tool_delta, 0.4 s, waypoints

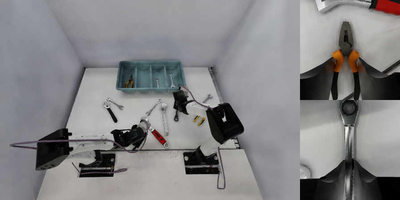R 214 834 473, 13 74 66, 98 0 -20, 17. L -63 834 231, 37 81 46, 77 1 -64, 43. Camera 852, 1 85 53, 100 -1 0

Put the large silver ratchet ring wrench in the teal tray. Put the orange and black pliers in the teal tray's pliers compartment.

R513513421503502499483 L561485447501502496457
